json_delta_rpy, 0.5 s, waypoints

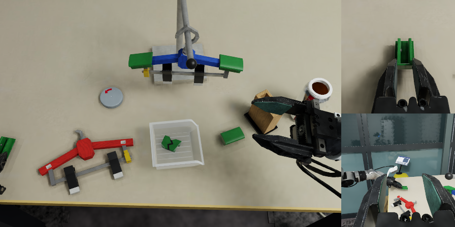R 265 -117 275, 9 95 29, 100 -9 -3, 46. L 309 340 27, 86 -17 -49, -16 -99 6, 19. Camera 68 -2 670, 46 0 -89, 0 -100 0

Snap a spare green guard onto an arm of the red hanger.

{"right": {"position": {"x": 10.7, "y": 41.3, "z": -47.0}, "rotation": {"roll": 9.7, "pitch": 14.7, "yaw": 2.2}, "grip": 0.57}, "left": {"position": {"x": -8.9, "y": -104.5, "z": 77.4}, "rotation": {"roll": -26.5, "pitch": -12.4, "yaw": -15.5}, "grip": 0.00}}
